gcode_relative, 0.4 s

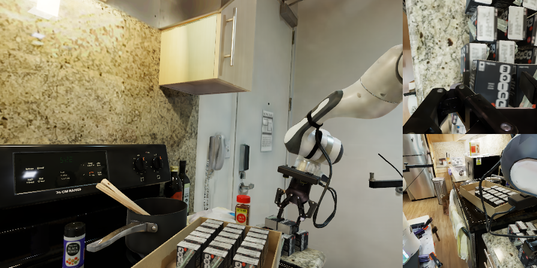R 445 -386 32, 24 26 -94, 95 -28 17, 64. Camera 330 532 325, 46 -89 0, -89 -46 5

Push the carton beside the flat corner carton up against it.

G91 G1 X0.7 Y-0.1 Z-0.3 A0.0 B0.0 C0.0 S63.4
